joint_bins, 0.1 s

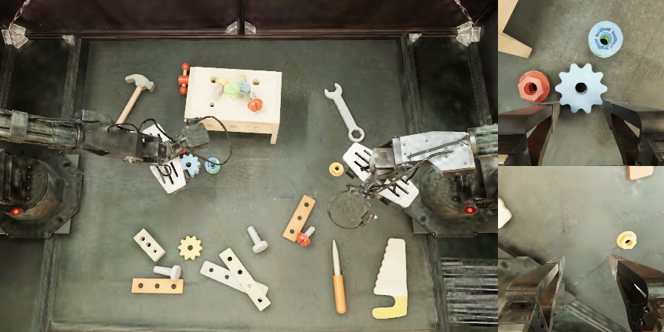R joints 0 -24 51 1 62 -48, -1 -269 88, 0 0 -100, 67 75 0, 53. L joints 7 1 44 10 29 -27, 60 142 29, 13 -26 -96, -90 -43 0, 45. Camera -221 -16 932, 30 0 -95, 0 -100 0

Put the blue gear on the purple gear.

131 132 125 129 126 131 255 128 128 128 128 128 128 255
